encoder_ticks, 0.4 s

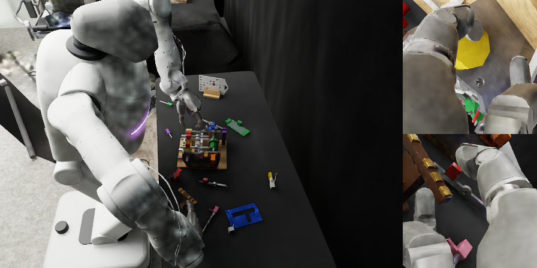R joints 117 -58 -89 84 11 39 7, 276 -283 103, -13 99 0, -1 0 100, 33, tips -47 -75 198, -45 -117 199, -24 -78 97, -5 -82 91, 16 -87 80. L joints 100 -45 -60 106 -73 -36 -8, 321 145 82, -13 -39 -91, 99 -13 -9, 46, tips -50 67 199, -48 123 199, -25 77 99, -5 79 94, 14 83 85. Camera 259 -829 1058, 8 68 -73, 99 -12 0
3376,1391,1036,3002,2173,2492,2127,33,-47,-75,198,-45,-117,199,-24,-78,97,-5,-82,91,16,-87,80,3185,1537,1370,3254,1214,1637,1961,46,-50,67,199,-48,123,199,-25,77,99,-5,79,94,14,83,85

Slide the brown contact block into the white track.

3348,1397,1050,2987,2169,2495,2138,32,-47,-74,198,-45,-117,199,-24,-78,97,-5,-82,91,16,-87,80,3185,1537,1370,3254,1214,1637,1961,49,-50,67,199,-48,122,199,-25,77,99,-5,79,94,14,83,85
